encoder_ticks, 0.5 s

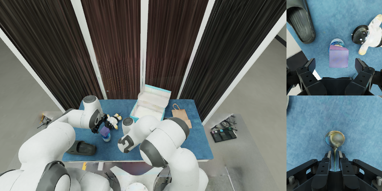R joints 45 21 -1 -140 2 162 146, 350 78 21, 0 0 -100, -50 86 0, 13. L joints -11 -24 17 -157 11 131 -113, 365 284 209, -3 2 -100, 90 -43 -4, 81. Camera -67 -31 1136, 63 2 -78, 5 -100 2
2560,2291,2032,452,2071,3889,3713,13,1919,1775,2242,265,2168,3544,765,81

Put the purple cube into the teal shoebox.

2560,2291,2032,452,2071,3889,3713,0,1910,1789,2243,242,2157,3599,789,81
